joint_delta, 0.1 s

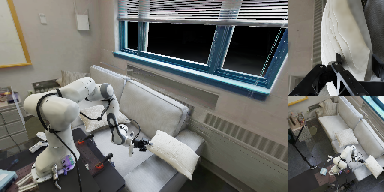R joints 30 86 -20 -94 -103 117 94, 584 -138 168, 63 -77 -12, -7 10 -99, 50. Camera -98 -675 1058, 65 62 -44, 71 -70 5

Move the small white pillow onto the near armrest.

R500497501496501502496462
